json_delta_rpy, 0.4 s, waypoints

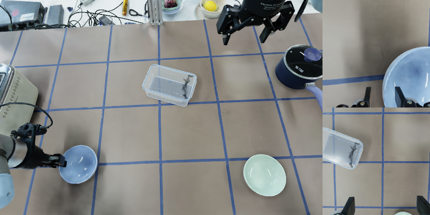R 531 -233 382, 6 2 -100, 2 -100 -2, 88. L 307 356 62, 0 -19 -98, 0 -98 19, 36. Camera 165 -38 793, 43 3 -90, -3 -100 -5

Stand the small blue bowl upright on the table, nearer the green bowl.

{"left": {"position": {"x": -1.2, "y": -1.7, "z": -9.7}, "rotation": {"roll": 0.0, "pitch": 0.1, "yaw": 0.0}, "grip": 0.00}}
